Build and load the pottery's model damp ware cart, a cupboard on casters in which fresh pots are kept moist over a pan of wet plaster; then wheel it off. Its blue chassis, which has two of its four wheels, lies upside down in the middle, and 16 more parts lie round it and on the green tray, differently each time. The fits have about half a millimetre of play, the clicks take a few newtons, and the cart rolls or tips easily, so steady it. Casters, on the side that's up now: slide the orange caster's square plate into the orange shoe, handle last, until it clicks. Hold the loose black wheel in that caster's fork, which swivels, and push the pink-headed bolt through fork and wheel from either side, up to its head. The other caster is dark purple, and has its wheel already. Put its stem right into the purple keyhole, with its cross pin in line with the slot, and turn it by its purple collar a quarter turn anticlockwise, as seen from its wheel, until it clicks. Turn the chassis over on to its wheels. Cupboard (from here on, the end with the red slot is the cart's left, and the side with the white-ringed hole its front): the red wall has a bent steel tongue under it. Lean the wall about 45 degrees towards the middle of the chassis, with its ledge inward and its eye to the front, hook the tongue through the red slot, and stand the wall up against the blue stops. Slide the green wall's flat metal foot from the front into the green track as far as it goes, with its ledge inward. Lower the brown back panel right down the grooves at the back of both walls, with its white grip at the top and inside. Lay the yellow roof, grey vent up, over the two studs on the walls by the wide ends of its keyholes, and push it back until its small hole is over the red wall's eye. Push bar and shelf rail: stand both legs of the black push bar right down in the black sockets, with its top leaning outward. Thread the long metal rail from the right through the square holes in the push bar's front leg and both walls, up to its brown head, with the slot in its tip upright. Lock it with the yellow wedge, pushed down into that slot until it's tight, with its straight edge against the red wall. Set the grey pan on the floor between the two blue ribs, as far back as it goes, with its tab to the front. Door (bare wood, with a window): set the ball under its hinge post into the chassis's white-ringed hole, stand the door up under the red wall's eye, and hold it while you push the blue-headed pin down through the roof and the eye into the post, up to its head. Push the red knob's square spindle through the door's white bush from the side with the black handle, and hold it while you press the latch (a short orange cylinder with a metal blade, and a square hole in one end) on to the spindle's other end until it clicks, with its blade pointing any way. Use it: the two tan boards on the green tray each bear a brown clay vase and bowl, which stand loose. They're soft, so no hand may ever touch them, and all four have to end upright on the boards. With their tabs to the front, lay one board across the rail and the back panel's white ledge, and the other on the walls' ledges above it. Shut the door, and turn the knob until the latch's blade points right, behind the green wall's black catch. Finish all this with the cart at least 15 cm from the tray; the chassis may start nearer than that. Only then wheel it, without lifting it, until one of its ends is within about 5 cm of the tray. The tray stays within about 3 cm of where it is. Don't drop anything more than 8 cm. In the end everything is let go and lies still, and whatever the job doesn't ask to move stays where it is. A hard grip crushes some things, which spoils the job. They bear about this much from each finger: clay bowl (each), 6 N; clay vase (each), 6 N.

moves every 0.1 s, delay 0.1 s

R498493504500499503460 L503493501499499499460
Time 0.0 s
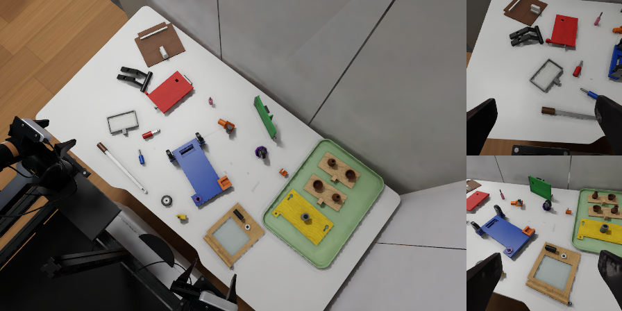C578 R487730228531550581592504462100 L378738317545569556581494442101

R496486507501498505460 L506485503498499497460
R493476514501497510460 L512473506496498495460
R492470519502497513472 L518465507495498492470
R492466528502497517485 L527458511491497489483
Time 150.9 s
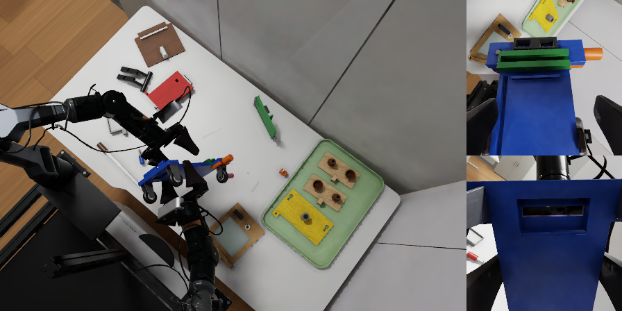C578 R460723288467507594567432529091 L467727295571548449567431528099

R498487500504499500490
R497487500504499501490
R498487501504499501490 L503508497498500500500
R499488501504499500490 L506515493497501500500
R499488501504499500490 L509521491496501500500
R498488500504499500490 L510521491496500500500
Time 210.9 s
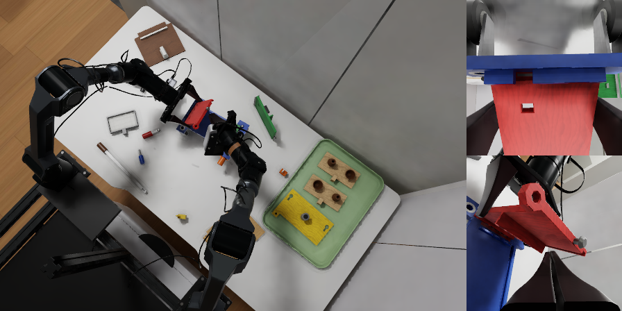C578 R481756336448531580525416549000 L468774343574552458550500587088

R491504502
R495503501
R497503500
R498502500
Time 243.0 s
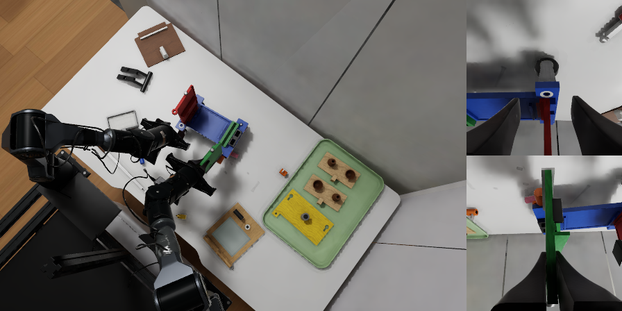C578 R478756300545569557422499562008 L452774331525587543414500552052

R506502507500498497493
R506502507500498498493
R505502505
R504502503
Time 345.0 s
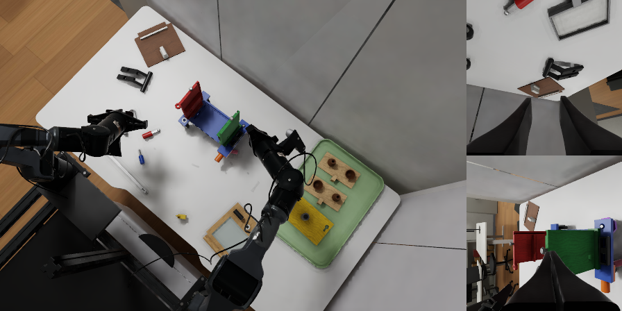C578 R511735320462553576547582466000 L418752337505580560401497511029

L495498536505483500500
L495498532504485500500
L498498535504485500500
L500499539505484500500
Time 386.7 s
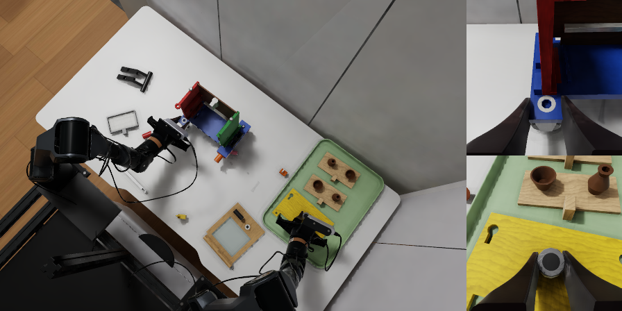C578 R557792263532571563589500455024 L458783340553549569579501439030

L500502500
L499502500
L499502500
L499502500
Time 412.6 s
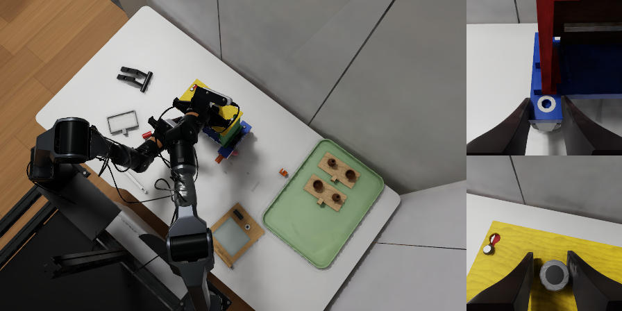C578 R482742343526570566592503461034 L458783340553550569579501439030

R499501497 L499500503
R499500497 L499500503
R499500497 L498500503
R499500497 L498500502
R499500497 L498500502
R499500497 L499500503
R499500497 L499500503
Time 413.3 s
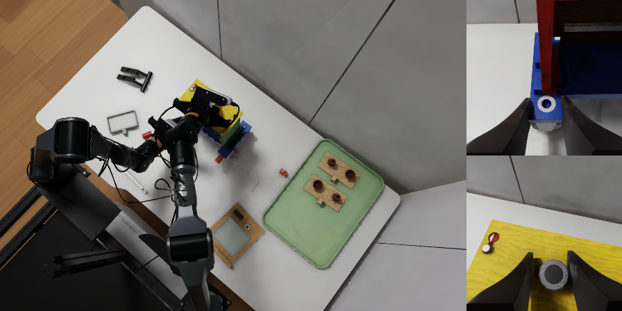C578 R482743343526571565592502461034 L458783340553550569579501439030

R498499498 L498500503
R498499499 L498500503
R498499499 L498500503
R498499499 L498500502
R498499499 L499500502500499500514
R498499499 L501499500500500500511
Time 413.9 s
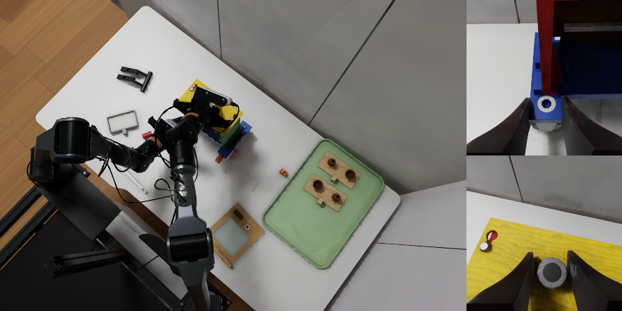C578 R482743342527571565592501461034 L458783340553550569579501439030

R498499499 L501500500500500500509
R498499499 L503494503
L505490505503499497500
L505489505503499496500
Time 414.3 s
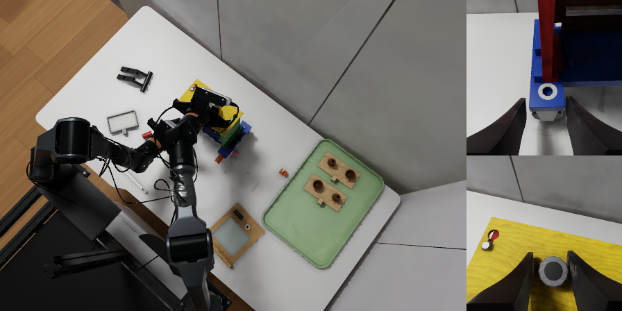C578 R482743342527571565592501461034 L457786339552554567579501438040

L505489505503499496500
L505489505503499496500
L505489505503499496500
L505489505503499496500
L504489505503499497500
L504490505503499497500
L504492504502499497500
L504492503502500498500
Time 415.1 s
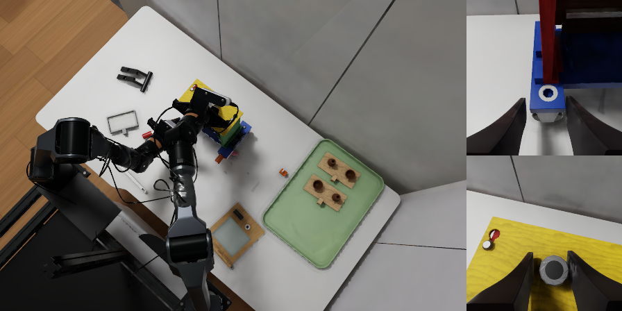C578 R482743342527571565592501461034 L457785339552553567579501438040

L504492502
L504492502
L504493502
L504493502
L504492503
L504493503
L504492502
L504492502
L504493502
L504493502
L504492502
L504493502
L504492503
R498494495 L500488496
R495488489 L496484490
R495483478499500501500 L498480482499503497500
R496480470498500502500 L501478476496506496500
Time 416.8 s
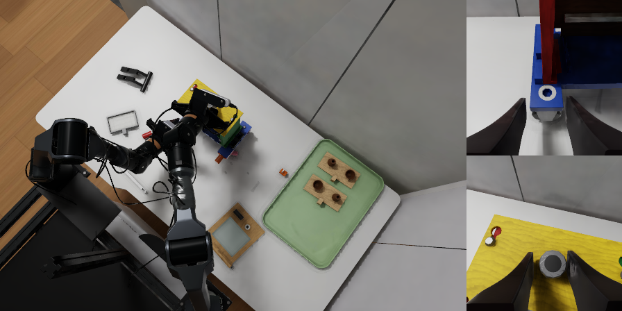C578 R481740340527571565592501461034 L456783337552552567579500438040

R503485463496500503500 L507478476493510496532
R507492459494501505500 L510481475491512497532
R509499461493500505500 L512484477491512497519
R510505461491500508500 L512483477491513498500
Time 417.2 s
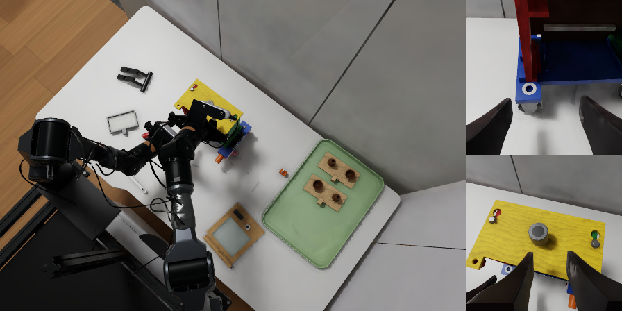C578 R481735328525574562592502462034 L458777330560555558573492432070

R512510460489499510500 L510482477491514498500
R512512459488499512500 L509481477491515498500
R508512458489498515500 L506479475491517499500
R503511457489496518500 L503476472492519501500
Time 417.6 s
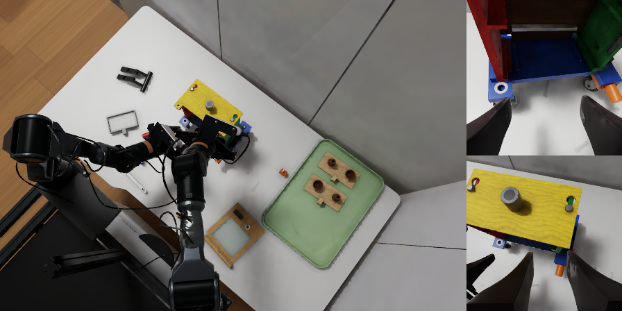C578 R485736314516583553592507461034 L461772323569559543562483424071

R500509467492496515500 L501480477494516501500
R495505468495495517500 L493478478496517503500
R493502467497494520500 L486476478497520505500
R487495468500493523500 L476475484501521510500
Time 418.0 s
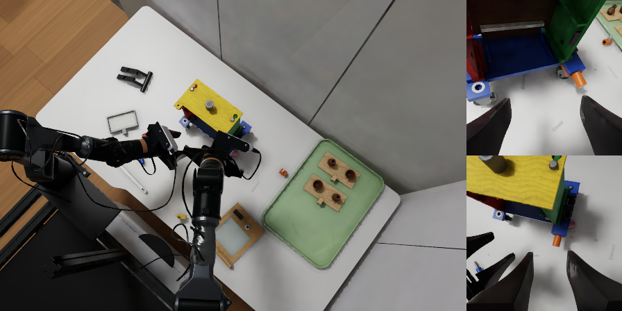C578 R486739302499589546591519464034 L460765316574563525548477415071

R485490472503492524500 L469478491505521513500
R482483479508492523500 L465484506510517516500
R482479483512492522500 L464488517512515518500
R484475489514494520500 L468490527514512518500
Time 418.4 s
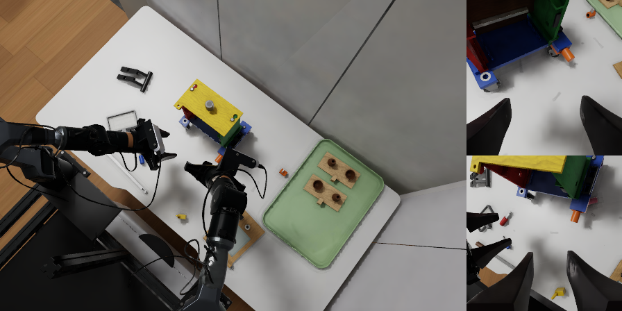C578 R482735292474584548586543472034 L450759314567573512533486407071

R487473493516495518500 L471490533515510517500
R491478498513497513500 L480491527513507512500
R493480500512498510500 L482491529512506512500
R494481501512499509500 L482491533511505513500
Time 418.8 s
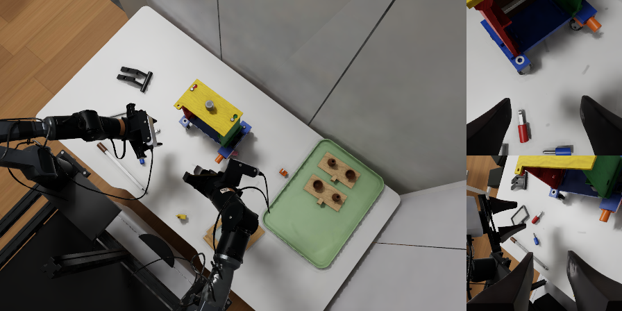C578 R478728289458570558578561483034 L440758323554583516524503403071

R496483501511499508500 L484491533510505512500
R496486504510499507500 L484492535509506513500
R496489506509500506500 L483495537508506514500
R496491507508500505500 L483497537508506514500
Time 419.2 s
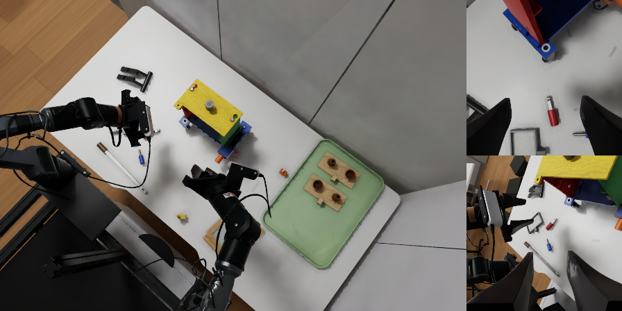C578 R477723289453560564573567491034 L434756334543588522519515403071

R496495508505501504500 L484500538506507515500
R497499509503501502500 L484502540504508515500
R498502510 L484502542503509516500
R499502508 L485505542501510514500
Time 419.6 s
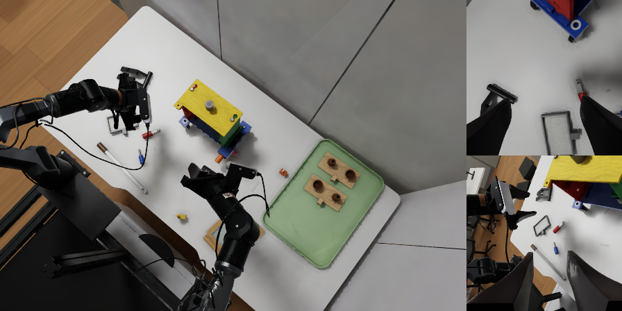C578 R475722290451556567572570494034 L428757346530592524509522403071

R500502507 L486508541499510513500
R501502506 L487510541498510512500
R501502505 L492507528497508508500
R501502505 L490508527496508506500
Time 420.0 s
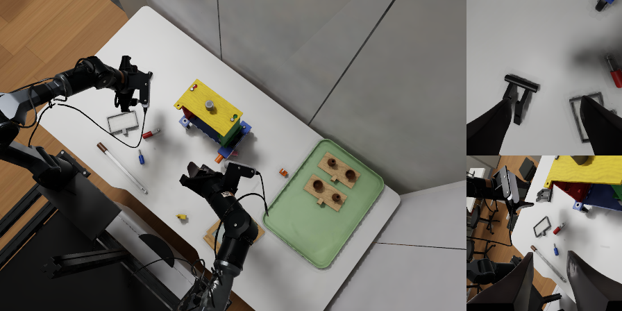C578 R475722291451556567572569494034 L423760360518596521496522402071

R501502505 L488510529495509506500
R501502505 L485513534494511507500
R501502505 L489510525496508505500
R501501504 L487511524495508504500
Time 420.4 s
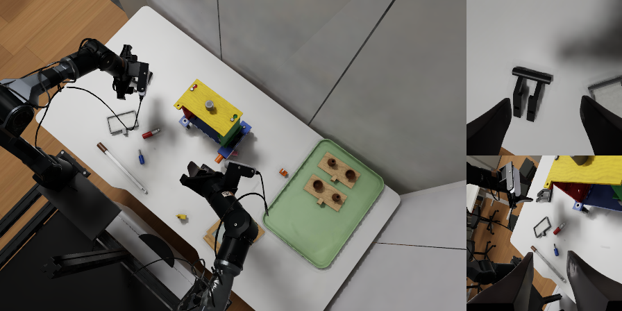C578 R475722291451556567571570494034 L419765370512598514487516402071

R500501503 L485513525494509503500
R500500501 L482515530493511504500
L486510521495508502500
L486511518495508501500
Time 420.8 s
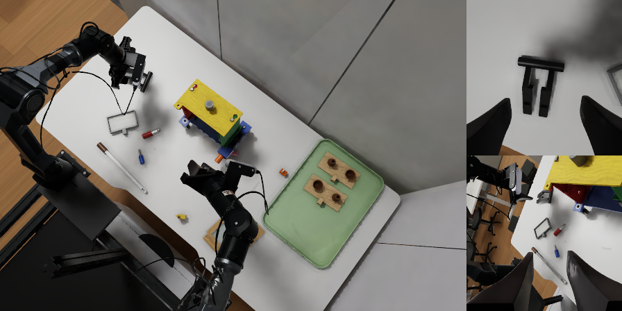C578 R475723292451555568571570494034 L413770379509599507478509403071

L487511517495508501500
L487512517495508500500
L489509513496506500500
L492508509497505500500
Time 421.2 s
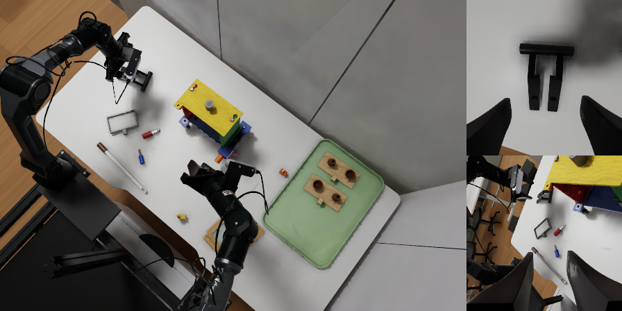C578 R475723292451555568571570494034 L408775384508600502471504404071

L494508508497504500500
L496508506497504499500
L497506505497503499500
L497505504498503499500
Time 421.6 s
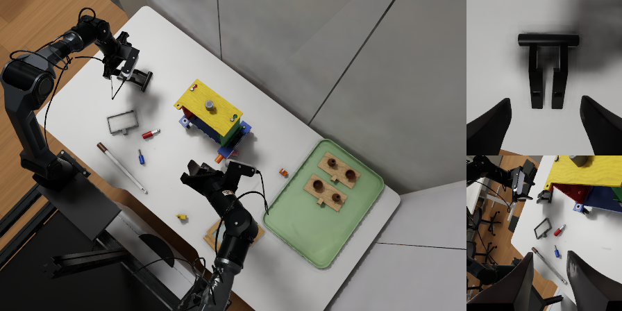C578 R475722292451555568571570494034 L406778387508600499468501405071

L499501503
L501502501
L503503501
L503505501
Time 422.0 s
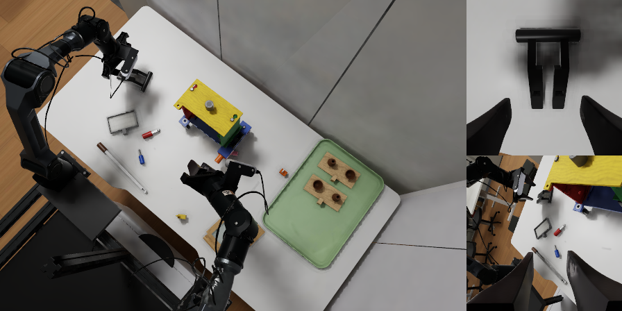C578 R475723292451555568571570494034 L405780387507600497466500406071

L503505501
L503502501
L503501501
hold
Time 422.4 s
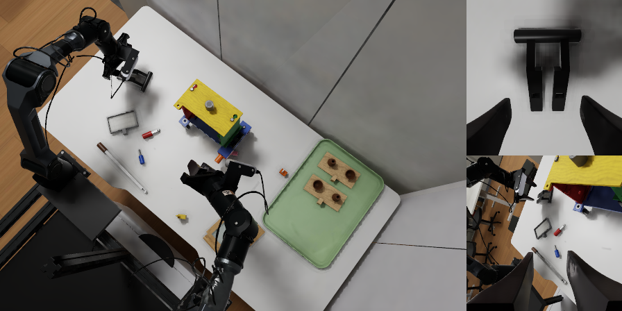C578 R475723292451555568571570494034 L405781387507600496466499406071

hold
hold
hold
hold
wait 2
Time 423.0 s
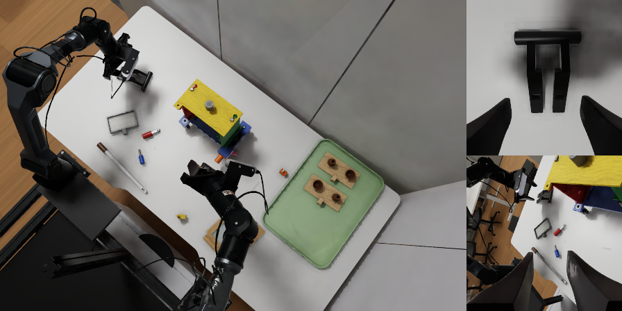C578 R475723292451555568571570494034 L405781387508600496466499406071

hold
hold
L499507500
L499514499501501501500
L500520498
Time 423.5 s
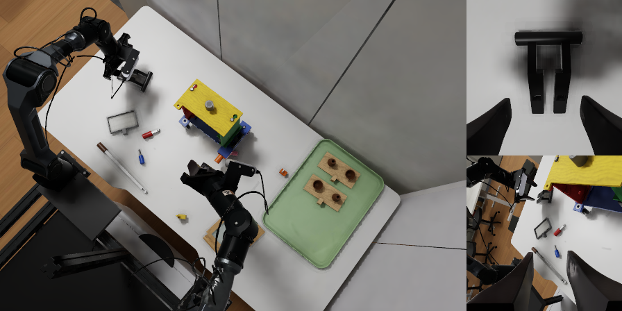C578 R475723292451555568571570494034 L406782387508600496466500406071

L500521497
L500515498
L501512498
L501511499
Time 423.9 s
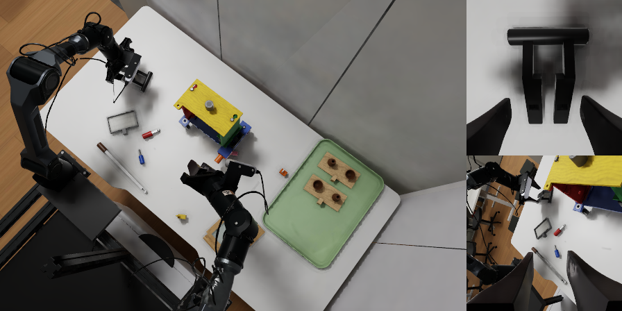C578 R475723292451555568571570494034 L405788387508600497466500406071

L501511498
L501511498
L502510497
L502510497
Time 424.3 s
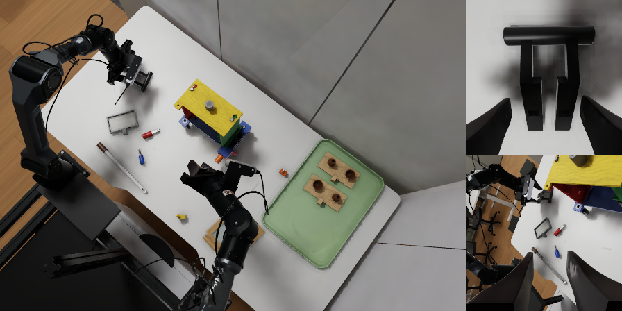C578 R475723292451555568571570494034 L405791387508600497466500406071

L502509497
L502506497500501501460
L502503497500501500460
L502501497500501500460
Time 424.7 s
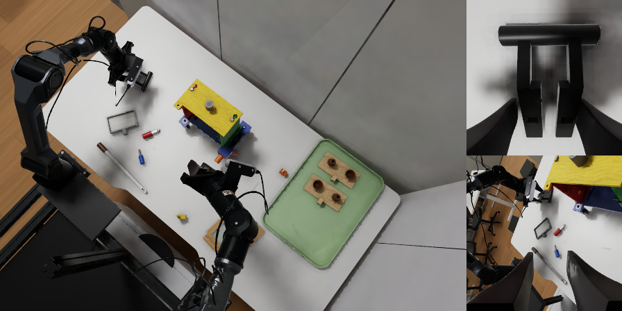C578 R475723292451555568571570494034 L405794387508600497466500406054

L502501498500501500460
L502501498500501500460
L502501497500501500460
L502501498
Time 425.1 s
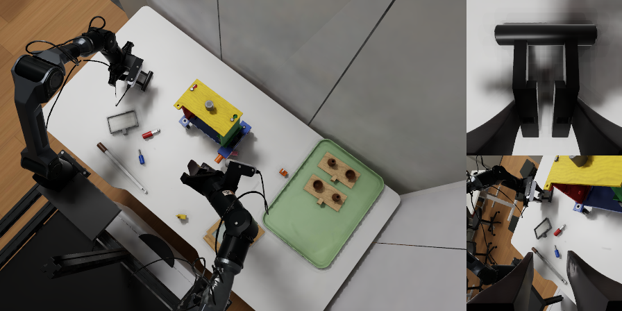C578 R475723292451555568571570494034 L405794387508600497465500406050

L502501498
L502501498
L502501497
L502501498
L502501498
L502501498
L502501498
L502501498
L502501498
L501501498
L501501498
hold
L500501498
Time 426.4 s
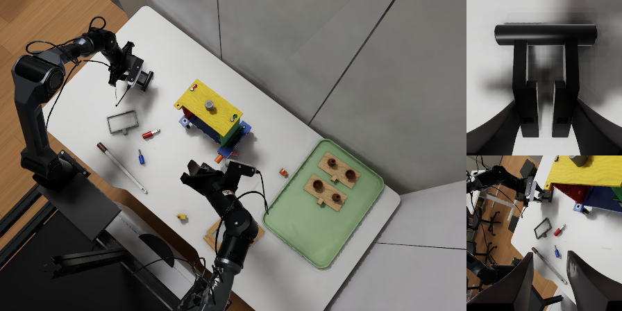C578 R475723292451555568571570494034 L406794387508600498465501406050

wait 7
L500492499
L500484499
L500475502504498501490
L500466506509496502490
L501460511515493501490
L502458515520492501490
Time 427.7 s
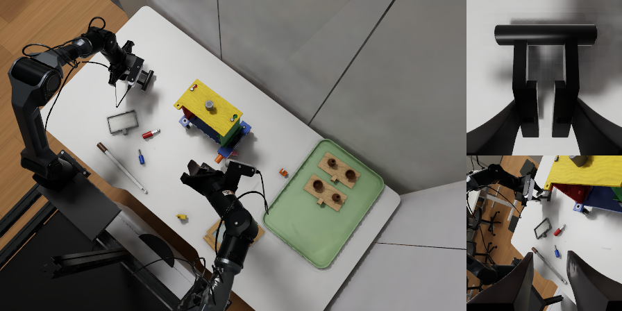C578 R475723292451555568571570494034 L407789386507600501466504406050

L505456517523492498490
L508454518525492496490
L512451516526492492490
L515450514526493490490
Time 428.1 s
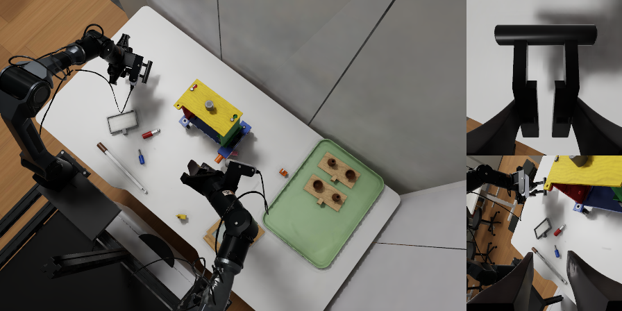C578 R475723292451555568571570494034 L409778388507597523473524407050

L519448509525495487490
L522447506524496485490
L526446500522498482490
L528445495521500480490
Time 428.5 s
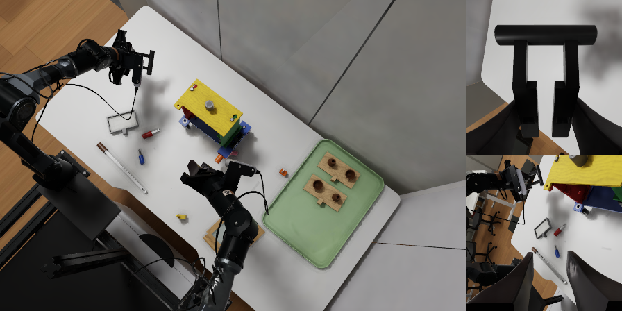C578 R475723292451555568571570494034 L415765389516587546482549414050

L530446488518503478490
L531447483516505477490
L532449477513507476490
L532450471510508475490
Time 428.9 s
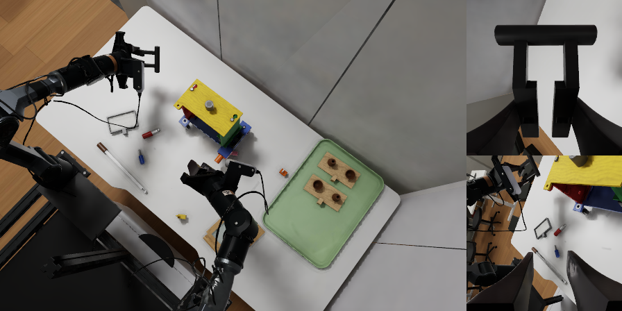C578 R475723292451555568571570494034 L423754384532575558491564423050

L529456469508509477490
L526460469505509478490
L521466473503508481490
L519468471501509482490
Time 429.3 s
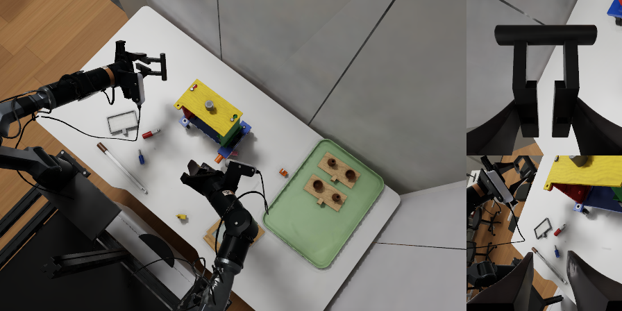C578 R475723292451555568571570494034 L433743372555560558499570429050

L518470468499510482490
L518471467499511484490
L517474464498512485490
L515476461497512486490
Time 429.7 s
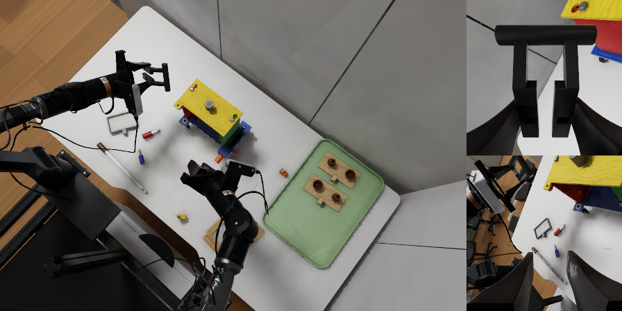C578 R475723292451555568571570494034 L438738361569551551503569428050

L513478462496512486490
L512480461495512487490
L511481459495513488490
L510482460495513489490
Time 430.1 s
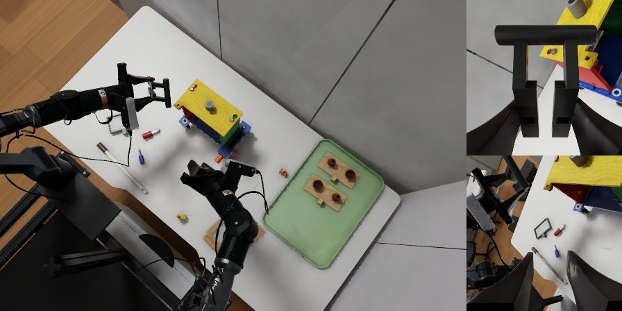C578 R475723292451555568571570494034 L442735348581545538501563423050

L508485459494513490490
L506487457492514491490
L505488460492513492490
L504489459492514493490
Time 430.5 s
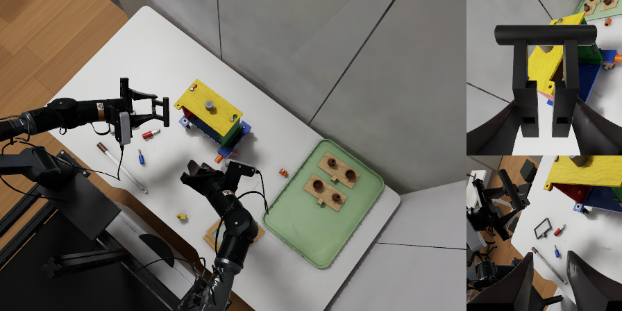C578 R475723292451555568571570494034 L444734334589541522494556417050

L503490457491514494490
L502491461492513494490
L503493461491514495490
L503494460489515496490
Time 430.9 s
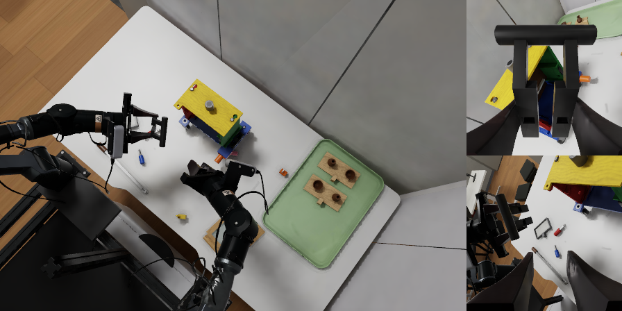C578 R475723292451555568571570494034 L445735321592539506485548414050

L503494467491513496490
L514499473490513496490
L526504478488514496490
L535506487489512495490
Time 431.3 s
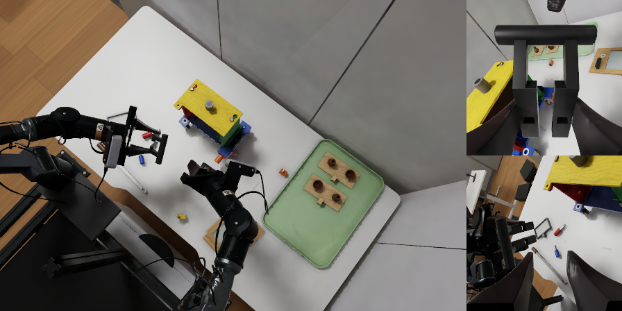C578 R475723292451555568571570494034 L447737308592536485471537412050

L537501497492508493490
L534497503495505492490
L526493505498502493490
L522492504499501494490
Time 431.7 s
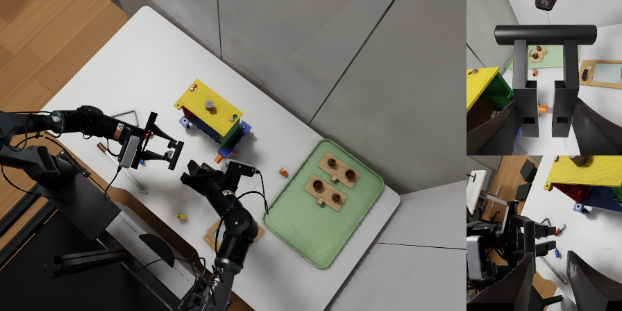C578 R475723292451555568571570494034 L456742305590533472463527411050

L520492503500501494490
L519492503500501495490
L517491503500500495490
L516490503500500495490
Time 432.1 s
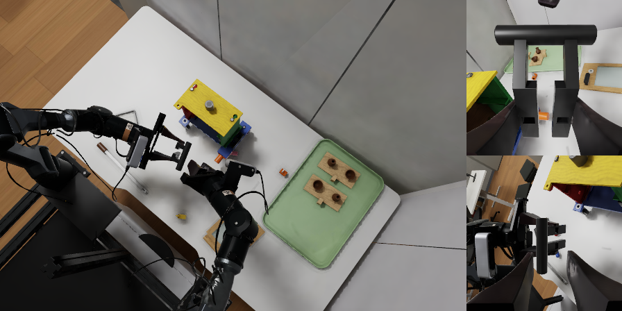C578 R475723292451555568571570494034 L461744305590531471462526411050

L512489503501500495490
L512489503501500495490
L512489502501500495490
L514490501501500496490
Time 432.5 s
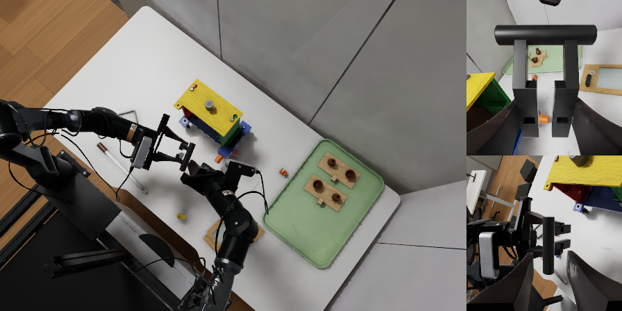C578 R475723292451555568571570494034 L463745305591530471462526411050

L512489502501500496490
L509488504501499496490
L507489505501499496490
L506489506501499496490
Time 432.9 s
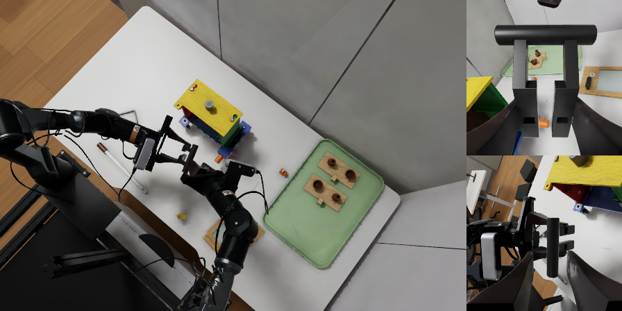C578 R475723292451555568571570494034 L465745304591530470462526411050

L506490505501499497490
L506489505501499497490
L506489505501499497490
L506489505501499497490
L506489506501499497490
L506489506501499497490
